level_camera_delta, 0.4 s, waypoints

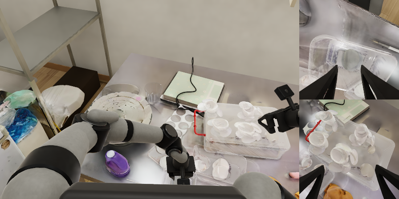R 419 652 561, -26 71 65, 93 -1 38, 90. L 93 860 444, 1 100 -9, -100 1 -1, 41. Camera 906, -2 70 71, 100 3 0

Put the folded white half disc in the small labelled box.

R500499500500499499499 L499474500500499500516
